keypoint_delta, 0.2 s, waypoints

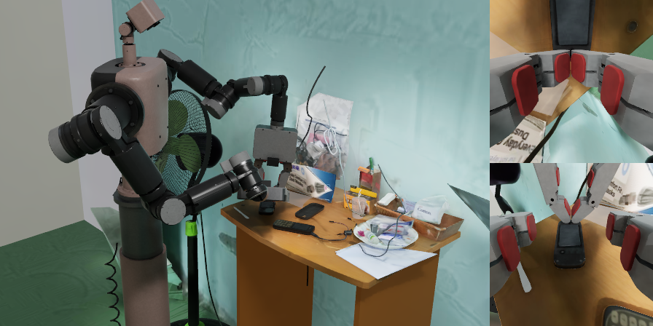R 77 784 1831, 11 41 91, 99 3 -14, 106. L 87 827 1911, -7 100 5, -99 -8 14, 10. Camera 842, 0 34 94, 100 0 0

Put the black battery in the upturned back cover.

R500500500496500501504500499 L500500500504501499496500501
